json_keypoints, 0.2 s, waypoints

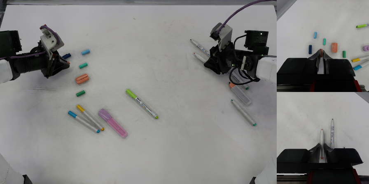R 466 -240 30, 53 60 -59, 73 -68 -4, 11. L 442 260 54, 49 -71 -51, -83 -57 0, 11. Camera 4 1 802, 41 1 -91, 1 -100 -1
{"right": {"points": [402.1, -312.2, 101.7, 454.8, -229.5, 30.8, 477.3, -250.5, 29.8]}, "left": {"points": [383.6, 344.9, 115.6, 429.3, 251.1, 54.3, 454.9, 268.6, 54.4]}}

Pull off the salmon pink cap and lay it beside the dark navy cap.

{"right": {"points": [399.1, -314.7, 91.8, 458.3, -237.7, 20.5, 472.7, -251.6, 20.3]}, "left": {"points": [381.2, 352.8, 97.0, 433.1, 263.6, 34.9, 449.3, 275.4, 34.7]}}
